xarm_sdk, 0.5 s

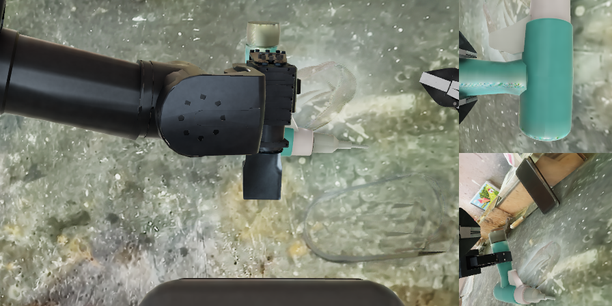R 371 -198 208, 52 65 -55, -85 33 -41, 0. L 427 4 76, 47 5 -88, 1 100 7, 41. Camera 151 -1 857, 21 6 -98, 2 -100 -6
right.set_servo_cartesian([371.3, -198.2, 208.5, -143.0, 46.5, -82.4])
right.set_gripper_position(0)
left.set_servo_cartesian([426.6, 4.1, 75.5, 175.8, 27.7, 177.2])
left.set_gripper_position(331)

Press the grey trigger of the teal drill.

left.set_servo_cartesian([449.8, 12.4, 36.1, 175.1, 3.3, 180.5])
left.set_gripper_position(0)
